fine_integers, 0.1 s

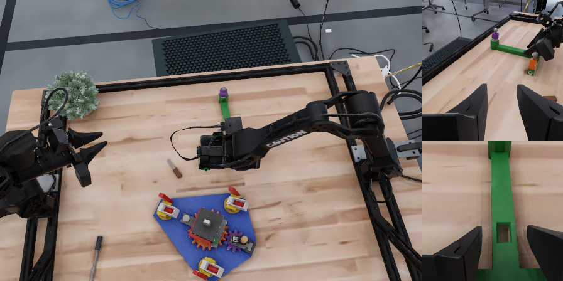R 158 -77 26, 73 2 -68, 3 -100 0, 39. L 108 258 167, 45 -83 -32, -88 -48 0, 23. Camera -247 8 884, 41 -3 -91, -10 -99 -2
15828,-7719,2617,-28717,-398,-12466,3917,10812,25784,16667,18570,-11015,13296,2283

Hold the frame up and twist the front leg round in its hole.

16136,-7696,2183,-28727,-353,-12463,3990,10822,25780,16655,18573,-11013,13296,2268
